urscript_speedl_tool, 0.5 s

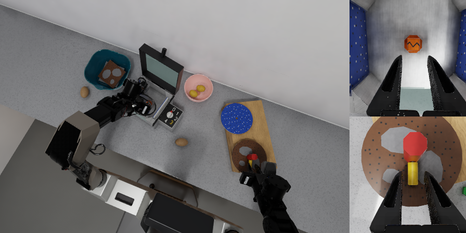R 319 749 -24, 10 74 66, 99 1 -17, 28. L -142 782 262, 27 88 40, 83 0 -56, 32. Camera 907, 0 97 24, 100 0 0

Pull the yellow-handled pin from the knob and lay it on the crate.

speedl(in_tool([-0.003, 0.001, 0.021, -0.01, 0.01, 0.01]), a=5) # right
rq_move(200) # right
speedl(in_tool([0.000, 0.000, 0.000, 0.00, 0.00, 0.00]), a=5) # left
rq_move(174) # left
